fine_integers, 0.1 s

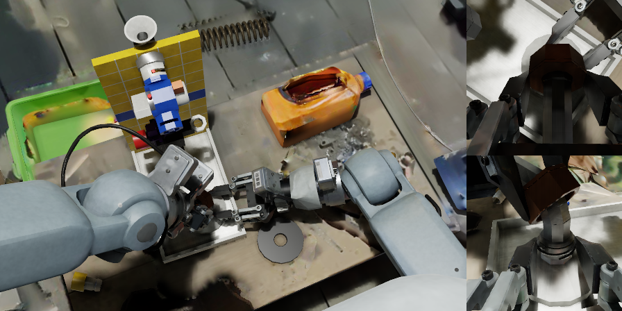R 386 -37 46, 29 92 -26, 95 -30 1, 36. L 380 -22 86, 20 -33 -92, -86 -51 0, 45. Camera 100 30 984, 35 -15 -92, -39 -92 0
38576,-3724,4555,-16452,-12188,-12701,3591,38047,-2185,8617,25285,-14347,5019,4497

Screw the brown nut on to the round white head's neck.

38576,-3726,4555,-16460,-12180,-12710,0,38455,-2358,8624,25575,-14623,4121,0
